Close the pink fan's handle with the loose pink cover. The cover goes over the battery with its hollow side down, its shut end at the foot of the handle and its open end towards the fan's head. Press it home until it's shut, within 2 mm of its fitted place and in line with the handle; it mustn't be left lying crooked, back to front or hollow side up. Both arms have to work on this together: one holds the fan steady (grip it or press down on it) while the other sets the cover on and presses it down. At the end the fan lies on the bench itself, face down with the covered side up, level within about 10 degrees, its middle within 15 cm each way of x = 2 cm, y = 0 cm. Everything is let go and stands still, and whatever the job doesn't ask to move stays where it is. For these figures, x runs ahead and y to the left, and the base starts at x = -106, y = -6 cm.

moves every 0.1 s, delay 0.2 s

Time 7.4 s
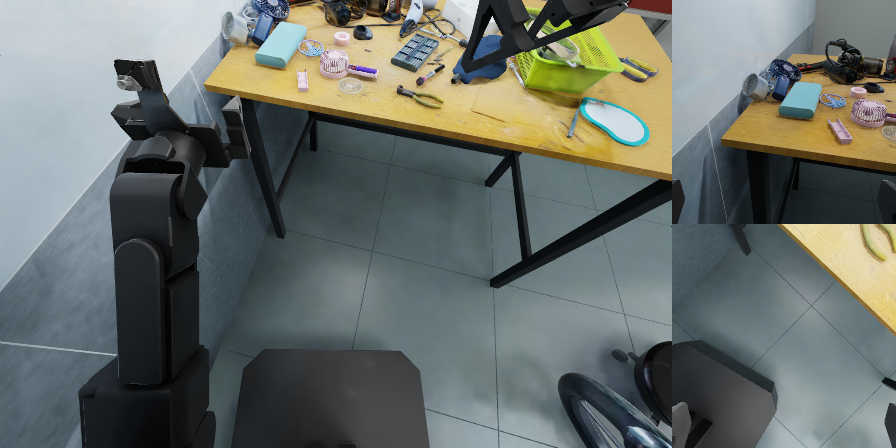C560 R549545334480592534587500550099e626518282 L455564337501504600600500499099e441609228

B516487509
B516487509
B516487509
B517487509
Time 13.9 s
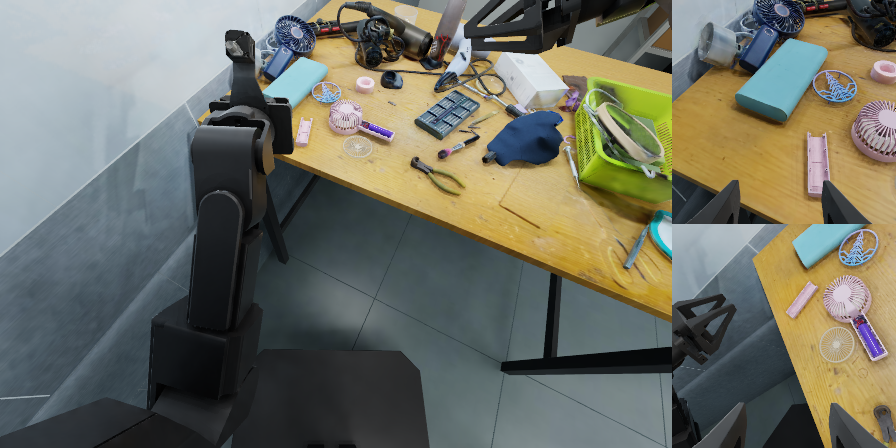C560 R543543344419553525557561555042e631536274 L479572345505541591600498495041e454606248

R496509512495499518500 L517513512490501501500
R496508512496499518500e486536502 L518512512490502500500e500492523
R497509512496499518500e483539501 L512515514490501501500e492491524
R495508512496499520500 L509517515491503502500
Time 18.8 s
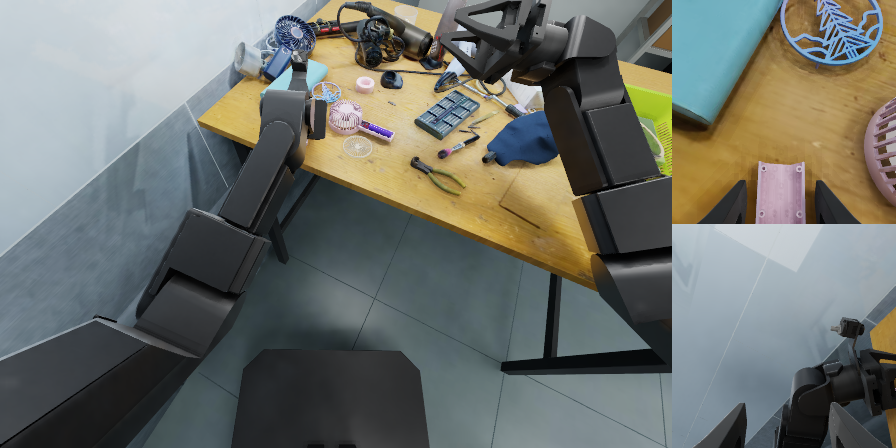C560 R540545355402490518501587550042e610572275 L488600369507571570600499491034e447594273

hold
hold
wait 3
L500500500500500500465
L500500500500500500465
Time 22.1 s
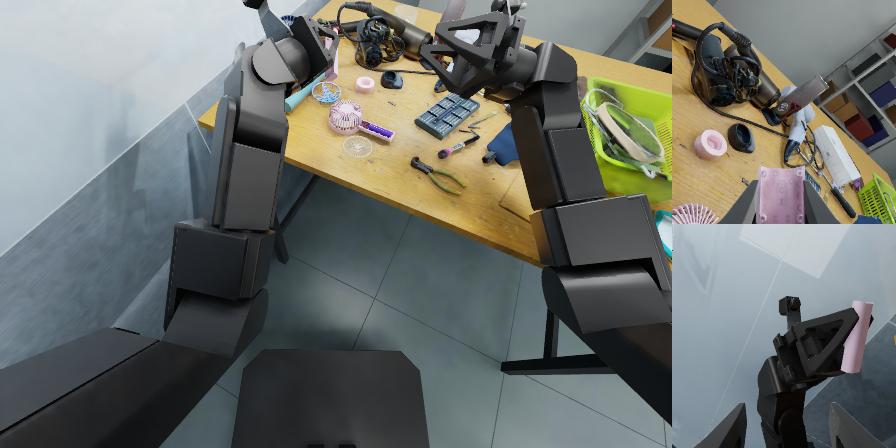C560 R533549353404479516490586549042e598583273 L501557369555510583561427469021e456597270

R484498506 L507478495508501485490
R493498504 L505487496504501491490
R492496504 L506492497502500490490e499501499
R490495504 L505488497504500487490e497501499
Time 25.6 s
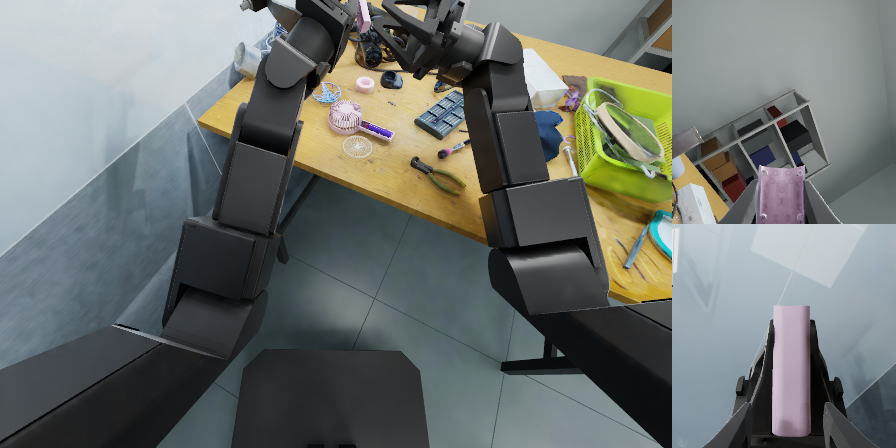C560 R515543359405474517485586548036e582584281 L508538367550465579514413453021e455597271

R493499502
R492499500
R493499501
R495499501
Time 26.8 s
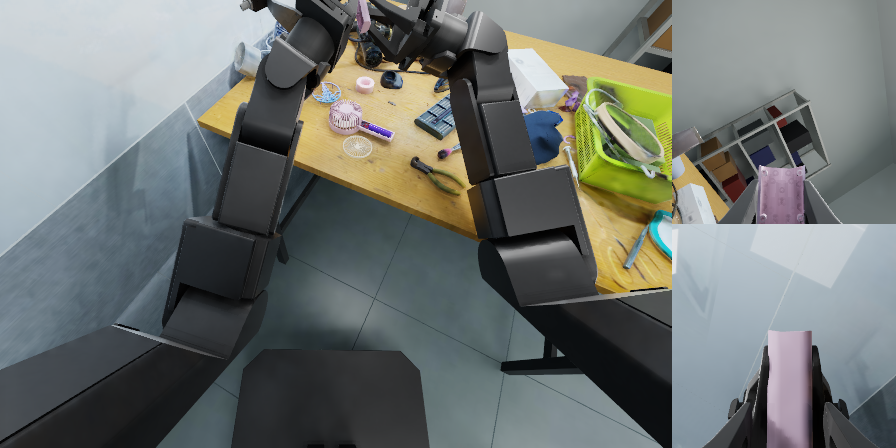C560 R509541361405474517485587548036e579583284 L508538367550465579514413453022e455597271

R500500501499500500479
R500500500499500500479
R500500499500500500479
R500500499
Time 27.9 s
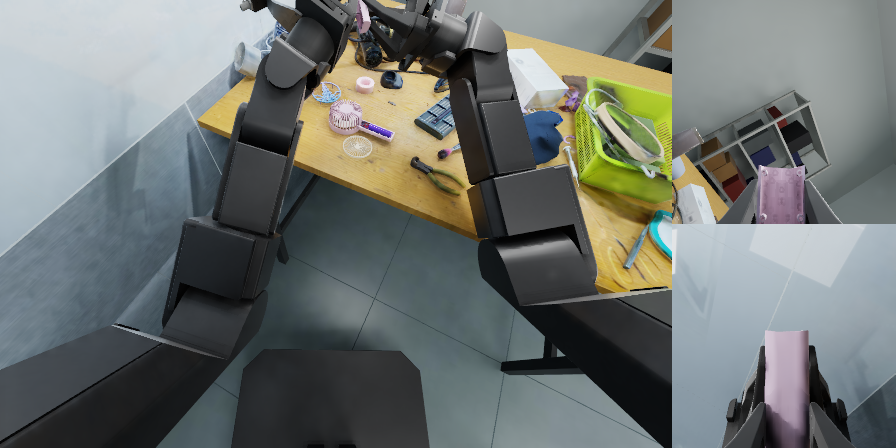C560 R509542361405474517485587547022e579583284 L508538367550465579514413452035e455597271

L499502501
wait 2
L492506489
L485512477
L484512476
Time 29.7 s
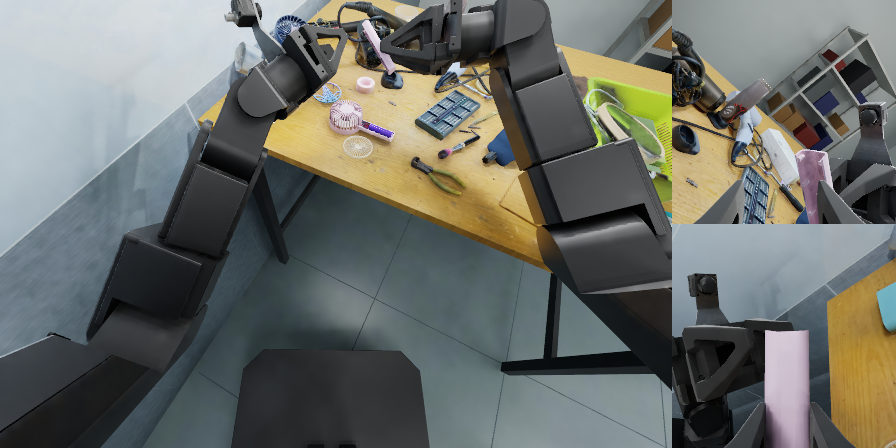C560 R519556357403524508523570568022e596571286 L503554359563493577548425454037e433595268

R515515497508498483490 L497513507499500515500
R516513496508497483490e522476500 L497517507498500516500
R517510496509497484490e524473501 L497517507498501516500
R520512496509498482490 L496516508498500515500
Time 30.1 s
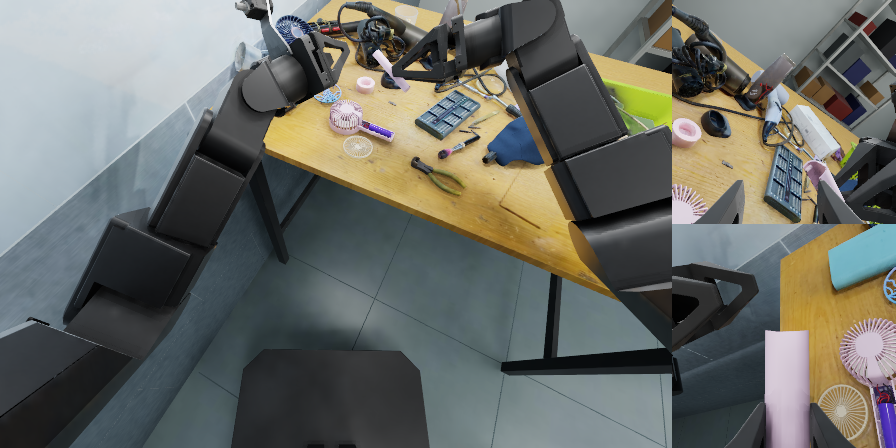C560 R526564357412546509537556574022e603565286 L504559360565507576561436454037e428590272

R516513495508498483490 L495516509499500515500
R513513493508496483490 L497517507499500516500
R514514495509496483490e515480499 L495520508498500516500
R516515496509497484490e517479498 L496521507498500515500
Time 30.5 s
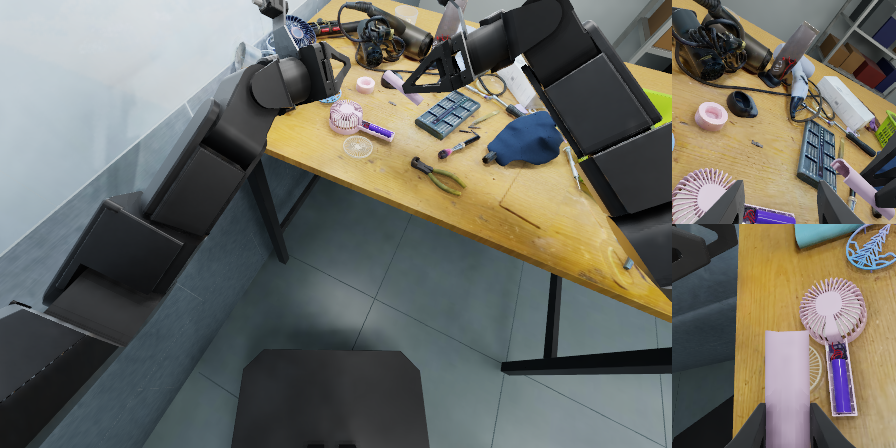C560 R532571356427567513547535581022e611557286 L504565362562524574574451454037e424585277

R518518495508498483490 L494525509499499515500e497493506
R513517495506498487490 L495525507498500513500
R508515494504497490490 L495523506497500510500
R506509496502498495490 L495512506499499506500
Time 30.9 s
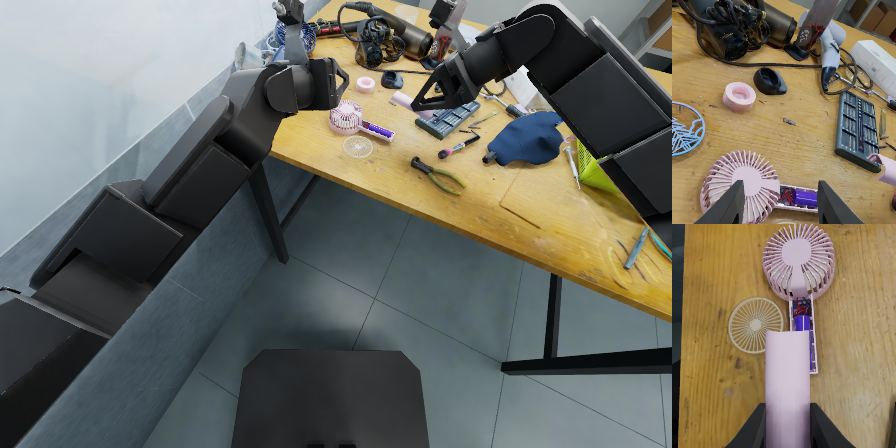C560 R538578355443580519550515585022e614552286 L504574363558537573581464454037e422582280

R507507496502499496490e508490498 L493510507500498505500
R508509497503499494490e508489498 L494511506500499506500
R510508497503499493490 L495513505499499506500
R505504498503499496490 L493511506500499506500
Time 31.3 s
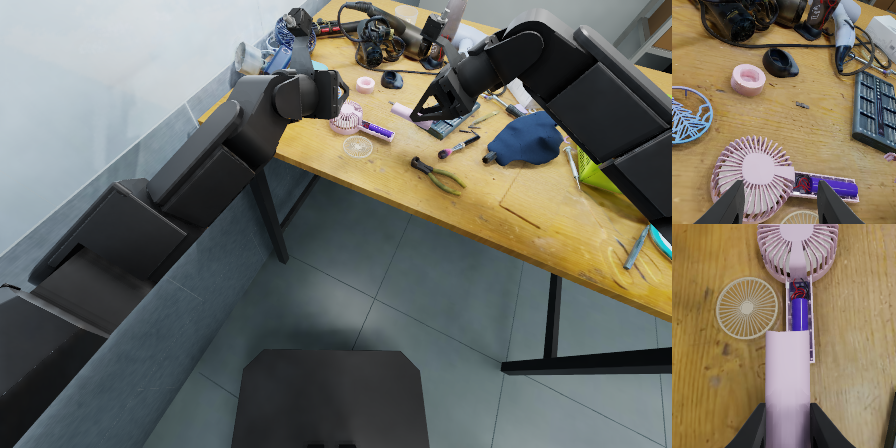C560 R539582354447583520549510587022e615551286 L504577363556541572583468454037e422581281

R505505498503499495490 L493510505500499506500
R506506497502499495490 L493510506500499506500
R506506497502499496490 L494509506500499505500
R506504497502499497490 L493508506500499504500
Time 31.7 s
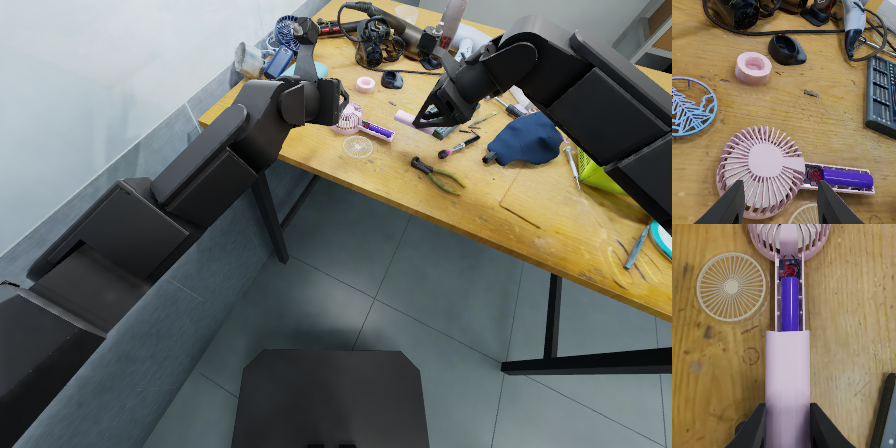C560 R541584354453585523549504587022e616550286 L504581364554544572584473453037e422581281

R504503497e505494499 L493505504500499503500
R503502497e504494499 L493503505
R504499498 L493502505
R503496500 L494502504
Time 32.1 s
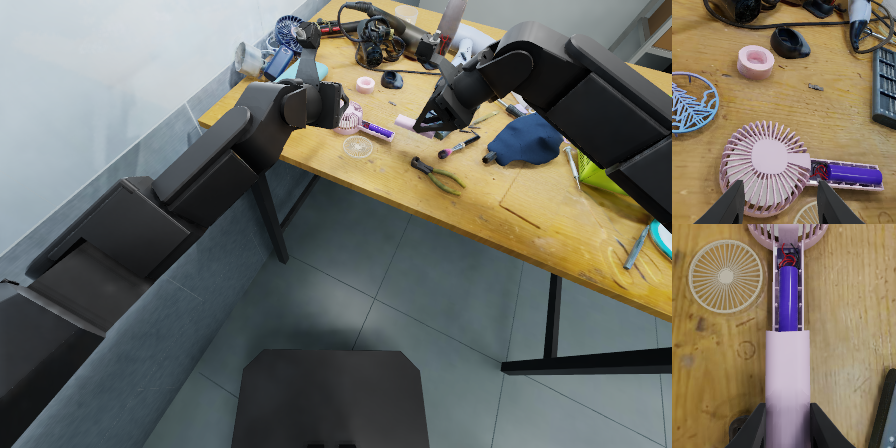C560 R541587353456586524548501588022e616549285 L504582364553546571585475453037e422580282

R503496500 L494502504
R503497500 L494502504
R503497500 L494502504
R503497500 L494502504
R502497499 L495502504
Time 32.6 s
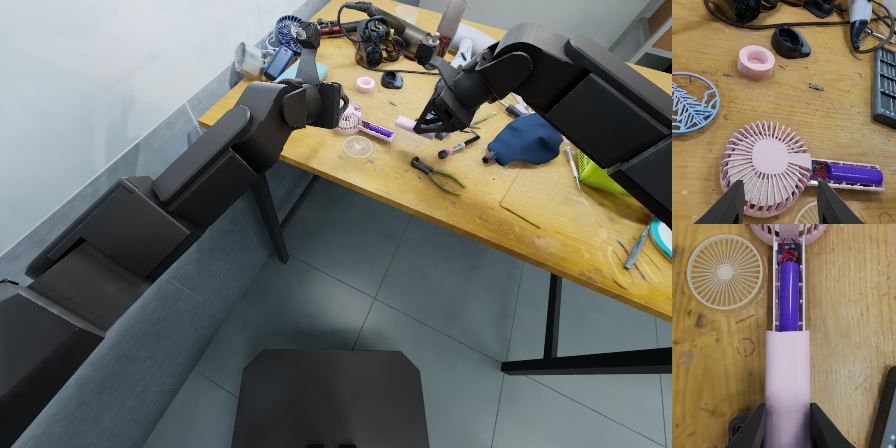C560 R542587353456587524548500588022e617548285 L504582364553546571585476453037e422580282

R501498499 L497501502
hold
hold
hold
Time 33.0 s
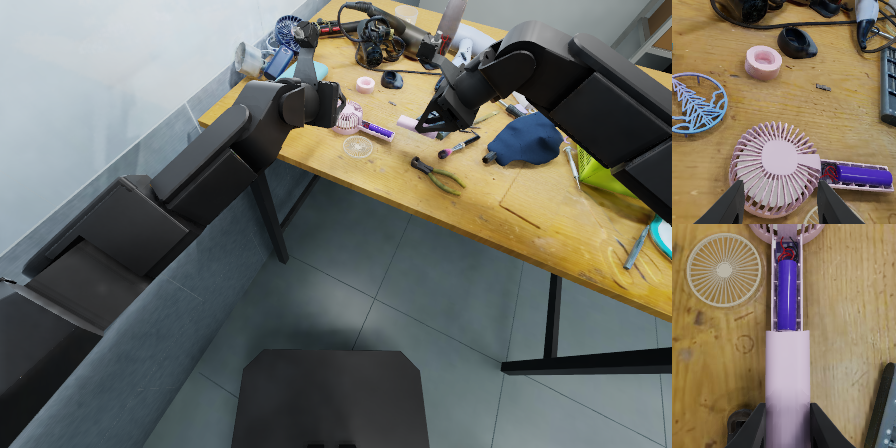C560 R542586353456587524548500588022e617548285 L503583365552546572585477453037e422579282

R491500505 L505507510500499500463
R482500510 L512513519499499500463
R474500514499500500490 L514516521498499500478
R469502514 L520512517
R473504515 L514513508
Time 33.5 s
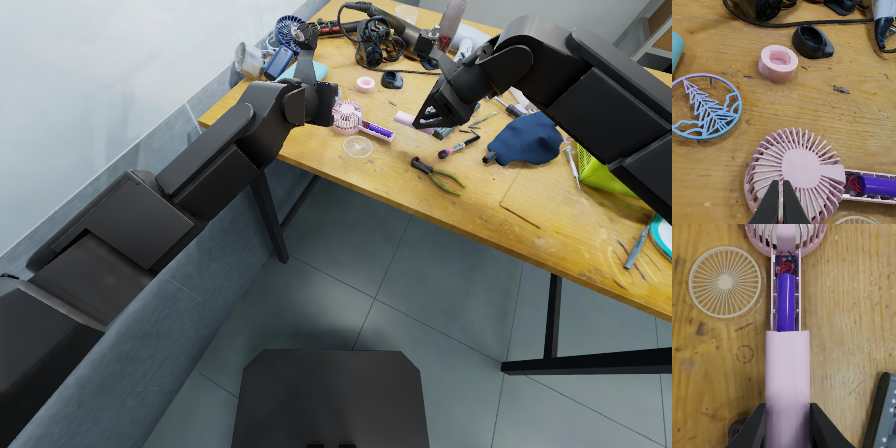C560 R537584355455586524547500588022e614548288 L504587371550547573587478455000e424579284

R479505514 L507513502
R485505511 L506510498
R488509508 L507511496
R491513507 L507511496
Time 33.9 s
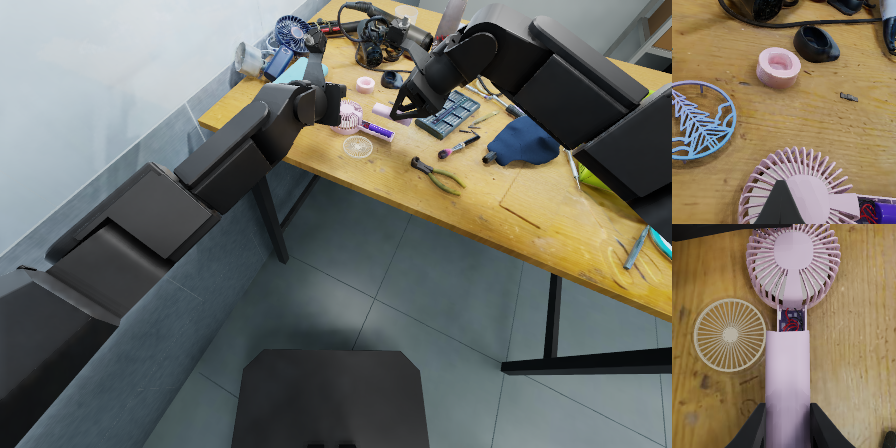C560 R529584359455586524547500588022e607548293 L505589374549547573587478455000e427579286

R492512505 L507512495
R493511503 L507514494
R494511502 L507514494
R494512502 L506517493
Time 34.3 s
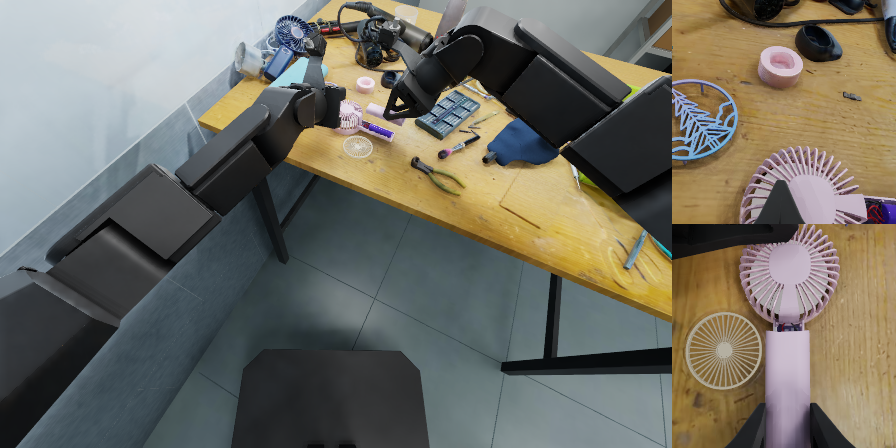C560 R528586361456586524548500588022e605548295 L505590374550546574587478455000e427579286

R494512501 L506519493
R494513500 L505522492497501500500
R494513500 L505524492496501500500
R495512499 L504524491496500500500
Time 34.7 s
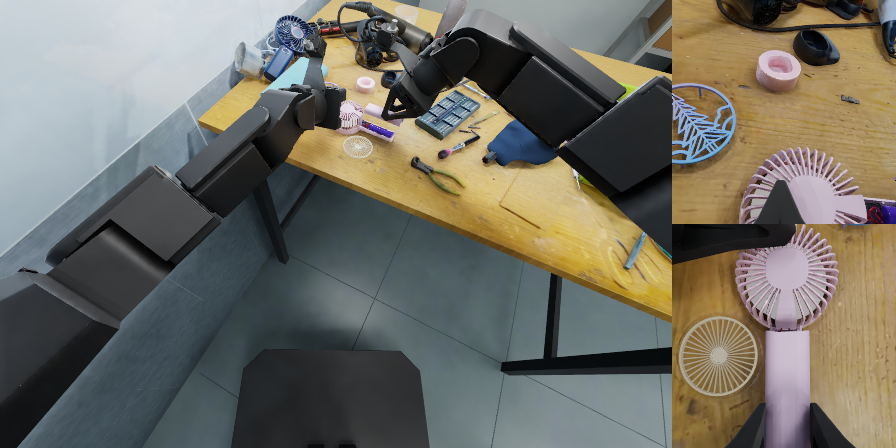C560 R527587362456586525548499588022e604549295 L506590375550543575586479454000e427579285

R495511499 L504524491495500500500
R496510499 L504524491495500501500
R496510499 L504523491494500501500
R496510499 L505523491495501500500
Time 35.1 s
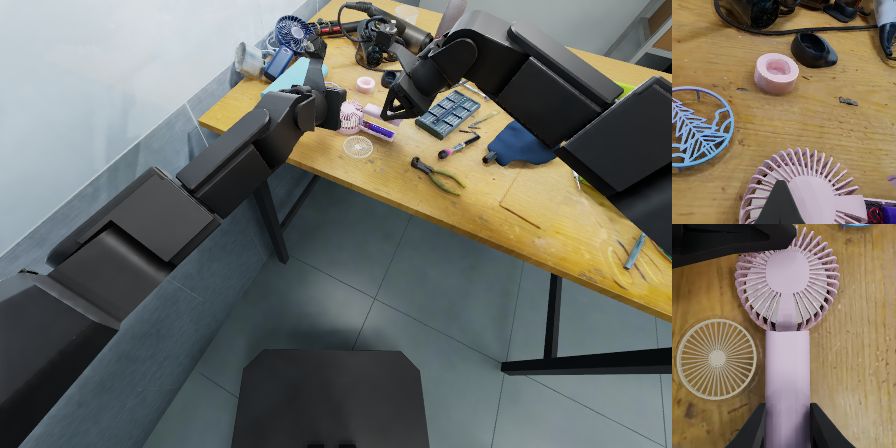C560 R527587362456586525548499588022e604549295 L506590375551542575586479454000e427579285

R496510499 L505523490495501500500
R496510499 L504523491494500500500
R496508498 L504523491494500500500
R498507498 L504523491494501500500
R499506498 L505523491495501500500
R500506498 L503523491495500501500
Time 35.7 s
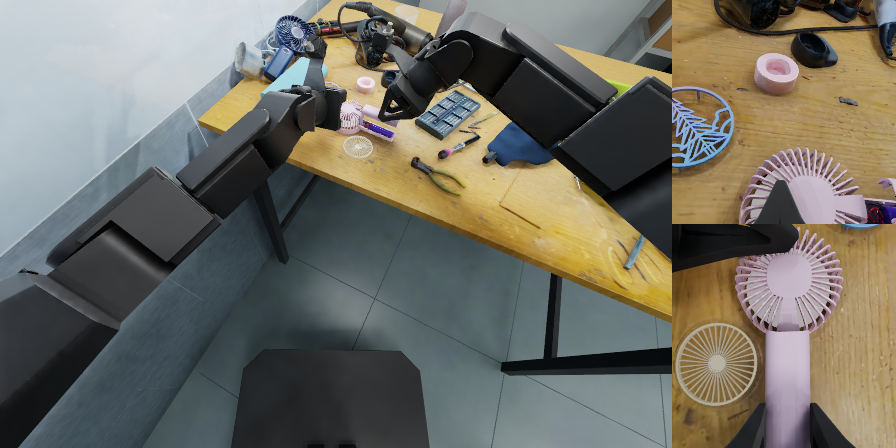C560 R526588363456586524548500588022e603549296 L506590375551542575586479454000e427579285

R499506498 L503523491494500501500
R499506498 L504523491494500500500
R499505498 L505523491495501500500
R499506498 L505523490494501500500
R499505498 L504523491494500500500
R499505498 L504523491495500501500
R499505498 L504523491495500501500
R499505498 L505523491494501500500
R499505498 L505523490494501500500
R499505498 L504523491494500500500
R500503499 L504523491495500501500
L505523491495501501500
L505523490494501500500
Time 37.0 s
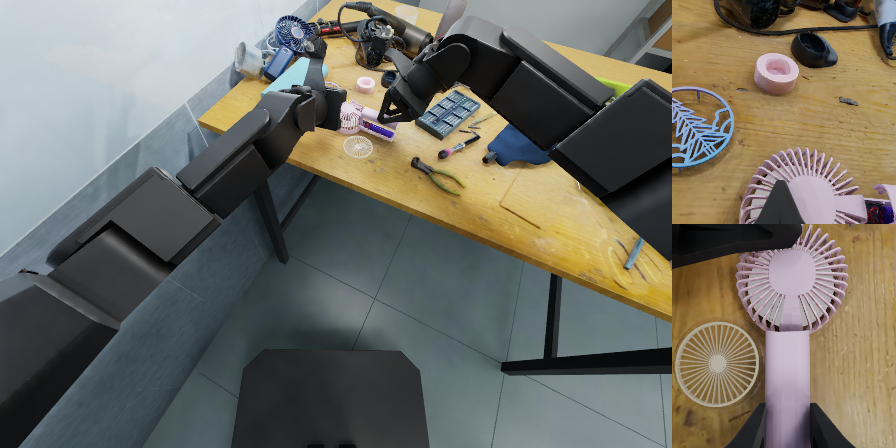C560 R526590362456587524548500588022e603550296 L506590375551542575586479454000e427579285

L504523491494500500500
R500502501500502500490 L504523491494500500500
R500505501500503501490 L505523491495501500500
R499508500 L505523491495501500500
R499510499 L504523491494500500500
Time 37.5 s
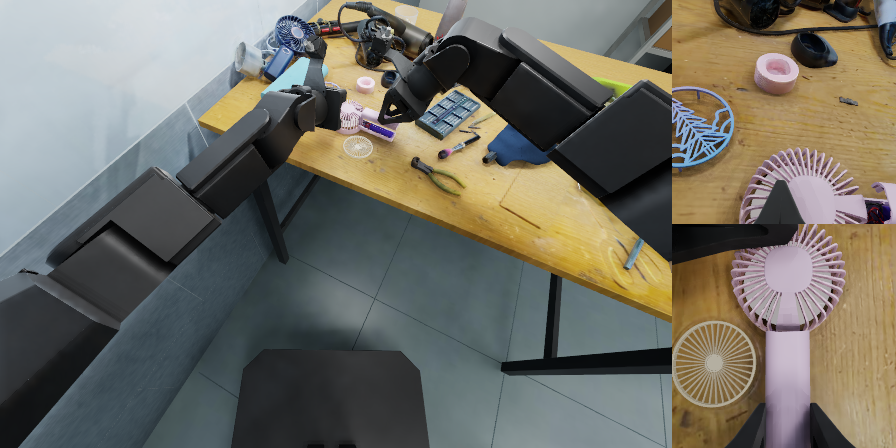C560 R526591363456587525550500587022e603550296 L506590375551542575586479454000e427579285

R500510501 L503524491494500501500
R500511500 L504523491494500500500
R501511498 L504523491494501500500
R502512496 L505523491495501500500
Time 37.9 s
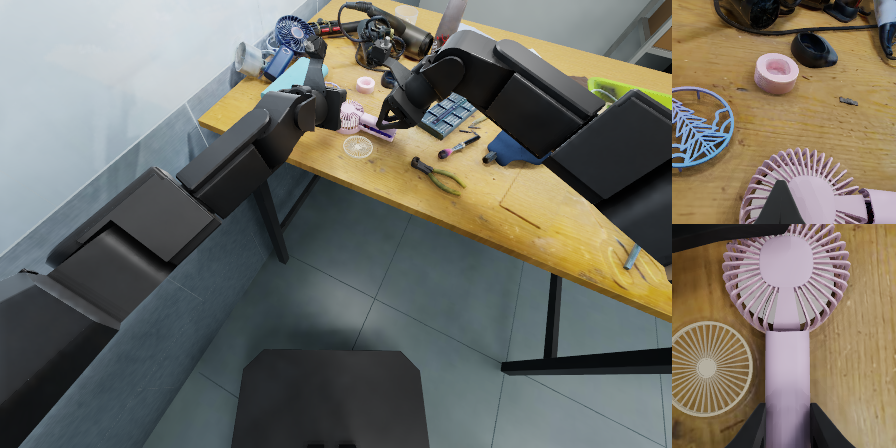C560 R526594363456586525550500587022e602552295 L506590375551542575586479453000e427579285

R502514493 L503523491495500501500
R502515491 L503524491494500501500
R503516492 L504523491494500500500
R504518494 L505523491494501500500
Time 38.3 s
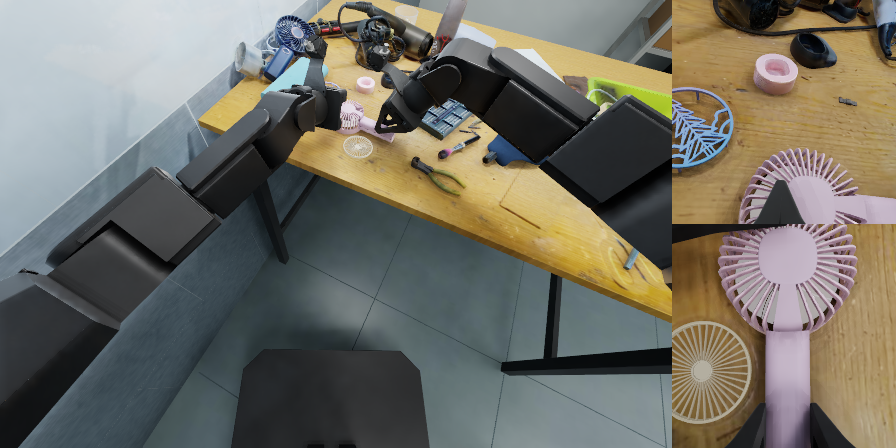C560 R526596363456586526550500586022e602553295 L506590375551542575586479453000e427579285

R504517492497500498490 L505524490494501500500
R503517490497500498490 L504524491494500501500
R503517491497500498490 L504524491494500501500
R504517491497500498490 L505524490494501500500
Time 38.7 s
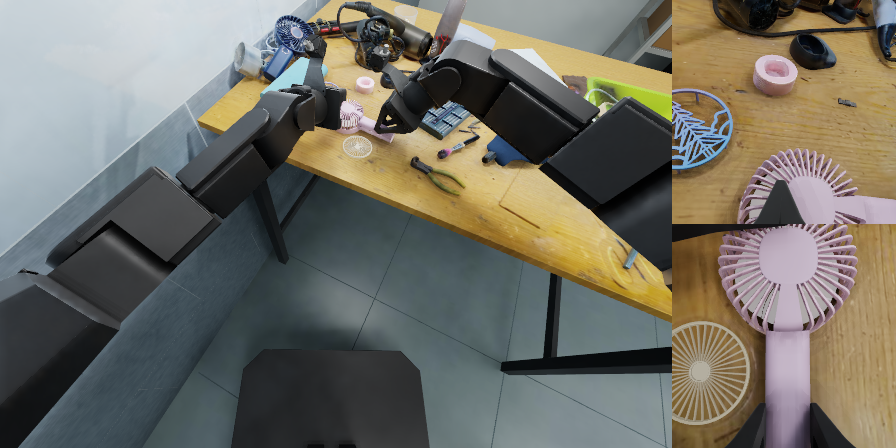C560 R525596363455585527550499587022e602553295 L506590375551542575586479453000e427579285

R503508495497500498490 L505524490494501501500
R502500498497500498490 L504524491494500501500
R502500499497500498490 L505524490494501500500
R503501500 L505524490495501500500
R503501500 L504524491495500501500
R503501500 L504524491494500501500
R502501500 L505523491494501501500
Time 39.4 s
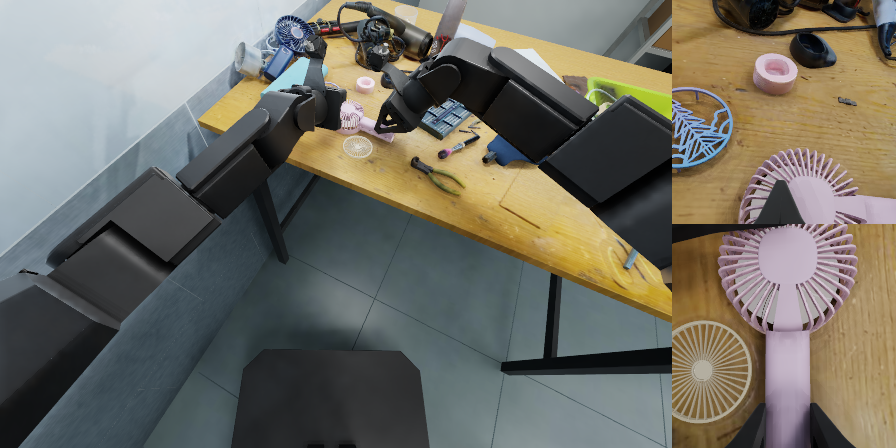C560 R525596363456586525550500586022e602553295 L506590375551542575586479453000e427579285

R503501500 L505523491494501500500
R502501500 L505523491495501500500
R502501500 L504523491495500501500
R502499501499500499524 L503524491494500501500
R502497501499500499524 L505523491494501500500
R502492502500500499521 L505516492495500500500
R500484503 L505509494495500501500
R502474501 L506500494495501500500
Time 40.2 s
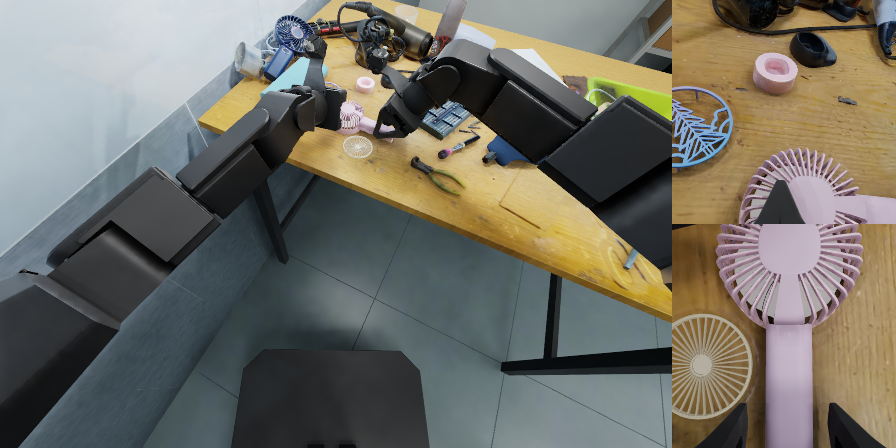C560 R526597362457587524550501586044e602553295 L506590375551543575586479453000e427579285

R505463501 L507491496497501499500
R512459498504499501500 L507482497
R524461495504500501500 L507476497
R527471493504501500500 L504471492
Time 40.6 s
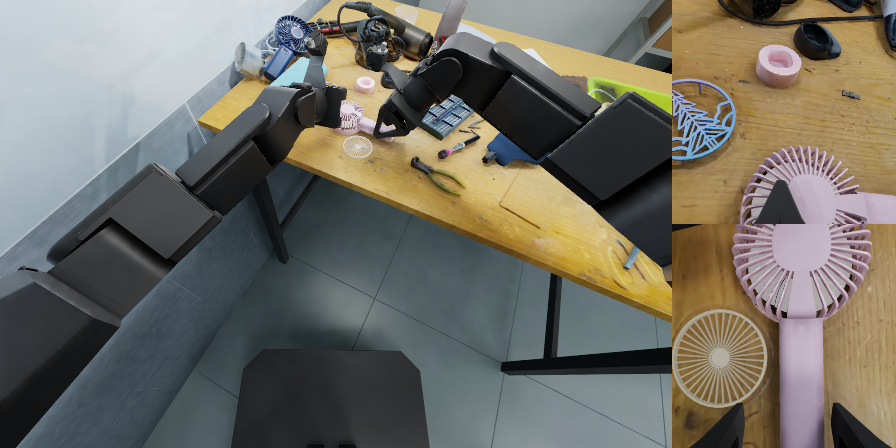C560 R526591360457588521549503587044e604551294 L505590374549549572587479456000e427578286

R520476495504500500500 L503470488501502497500
R512479494503499501500 L501475487501502497500
R510482497 L498481492
R510484497e513485496 L497483493
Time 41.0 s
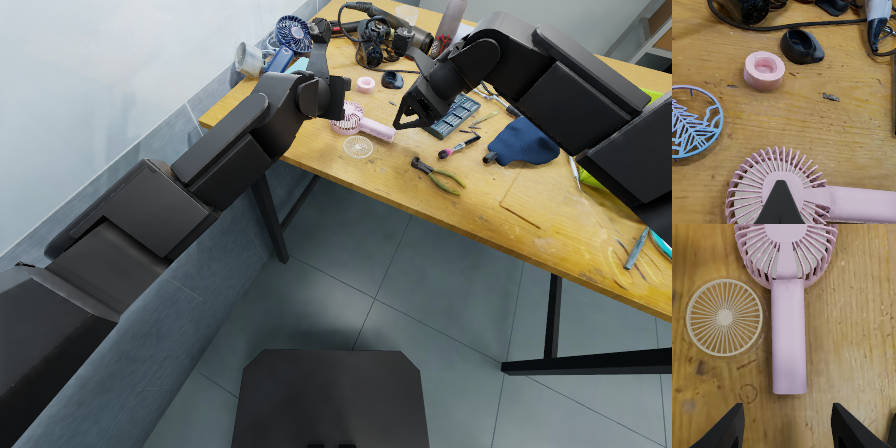C560 R534586357457588522550503586044e610548291 L507583370550549571586478454000e426577287

R509485498e512485497 L499484493
R511484499503500499500 L499485494
R507484499 L499486495
R506484499 L498486495
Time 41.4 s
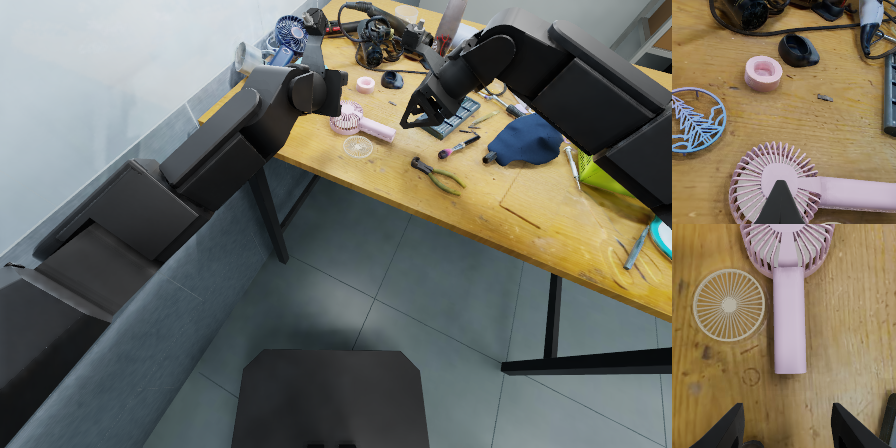C560 R537584356457587522550503586044e613546290 L505580368550549571586478454000e424577286

R507485499 L498486495
R508485499e509486498 L499486495
R507486500e508486499 L500489496
R506486502503500498500 L501491498
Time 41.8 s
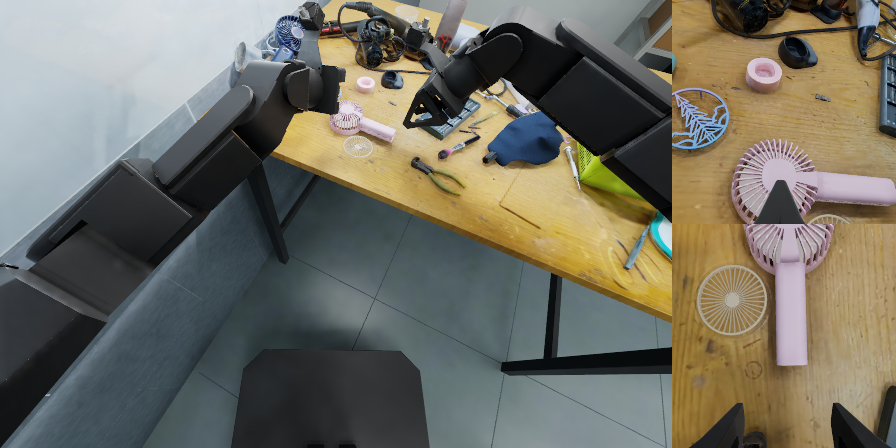C560 R537583355456587522550504586044e614545289 L504578367550549571586478454000e423577286

R503487502 L501493499
R501488501 L501493499
R501487501 L501493499
R501487501 L501493499
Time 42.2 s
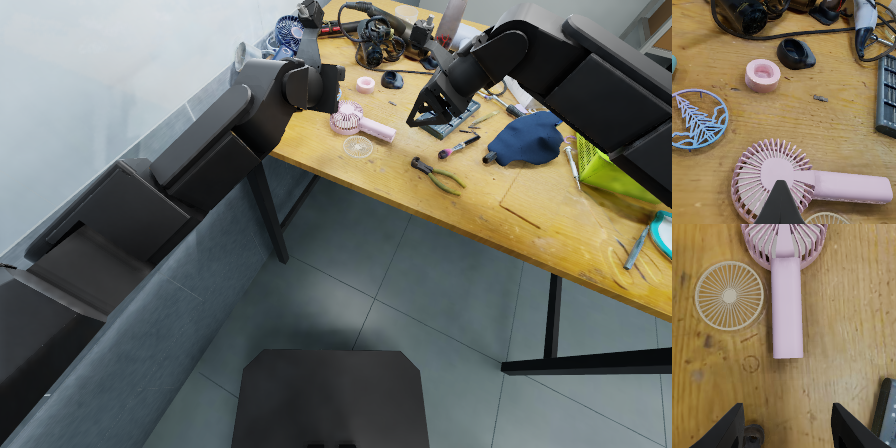C560 R539583355457587523551503586044e615544289 L504577367550549571586478454000e423577286

R501487501 L501494499
R501487502 L501497499
R502487502
R502487501
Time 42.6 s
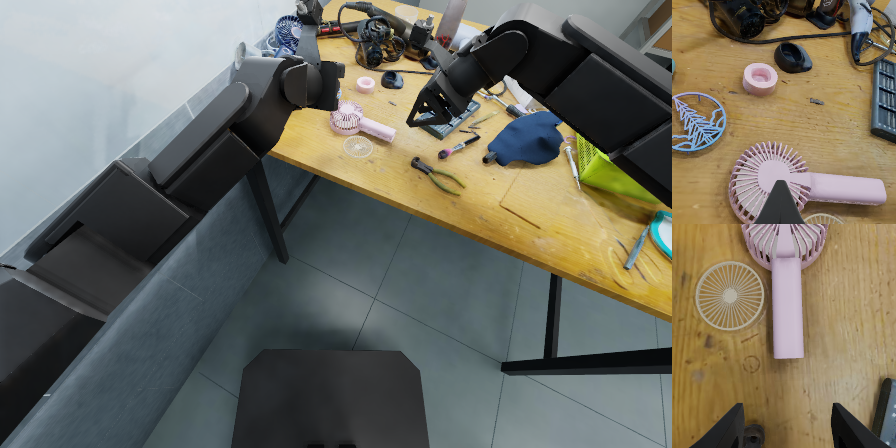C560 R538582355457587523551503586044e615544289 L504576366551548571586477454000e423577286

R502488502
R502488501
R502488502
R502487502
R502488502
R502488502
R502488502
R502488501
R502488502
R502490501
R503492501
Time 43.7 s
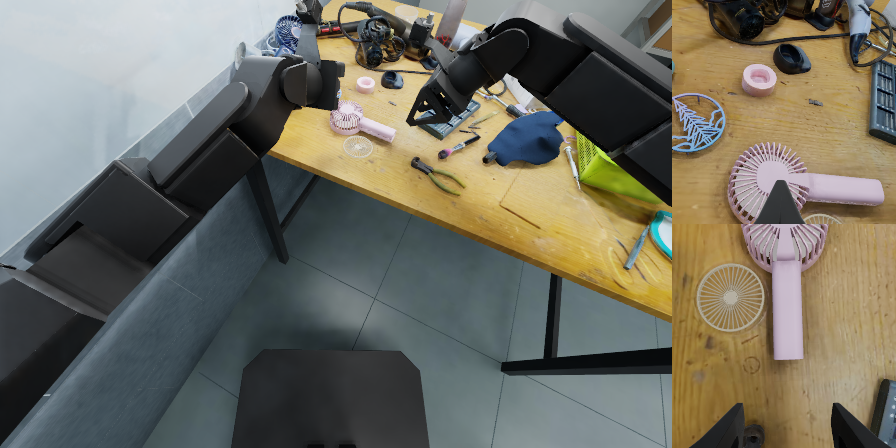C560 R538582355457587523551502586044e615543289 L504576366552547571585477454000e423577286

R503492501
R503492501
R503492501
R503492501
R502494500
R501497500
